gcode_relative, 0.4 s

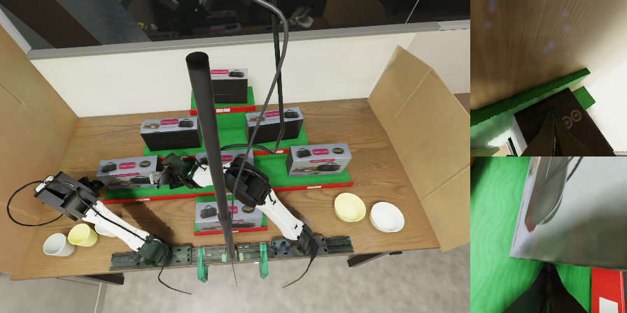R 330 272 61, 39 67 -63, 78 12 61, 0. L 321 538 38, 61 -47 -64, 79 35 50, 0. Camera -188 -26 972, 54 -1 -84, -6 -100 -3

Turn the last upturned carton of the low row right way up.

T1 G91 G1 X0.1 Y-0.1 Z-0.3 A0.3 B0.1 C0.1 S0.0
T2 G91 G1 X-0.1 Y-0.2 Z-0.3 A0.0 B0.1 C0.1 S0.0
